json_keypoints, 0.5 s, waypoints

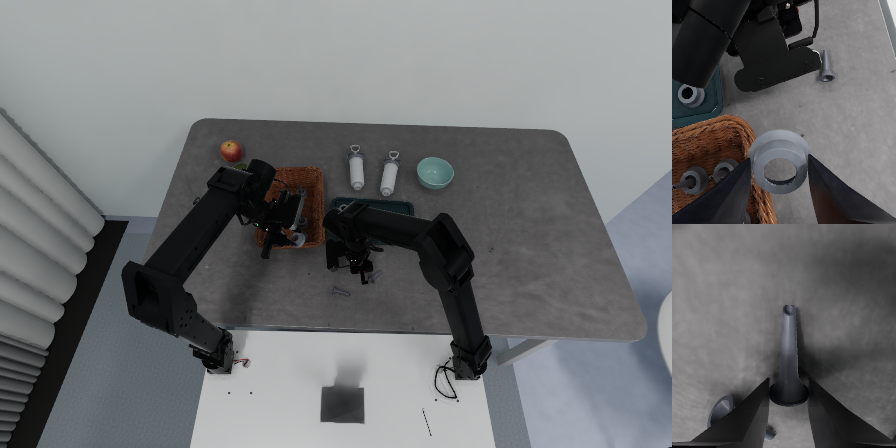R 269 -55 17, 1 -17 -99, 99 10 -1, 21. L 258 128 193, 3 -50 -86, -97 19 -14, 31. Camera -185 22 953, 54 0 -84, 2 -100 1
{"right": {"points": [267.8, -34.3, 135.8, 248.4, -56.7, 17.7, 288.8, -52.6, 17.3]}, "left": {"points": [254.6, 188.4, 296.2, 233.2, 132.9, 188.9, 283.0, 123.0, 196.3]}}

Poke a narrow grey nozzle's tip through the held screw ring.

{"right": {"points": [261.5, -50.7, 172.4, 258.9, -41.3, 52.4, 278.8, -40.7, 53.7]}, "left": {"points": [253.0, 179.9, 294.4, 248.7, 121.5, 189.2, 268.1, 117.7, 192.4]}}
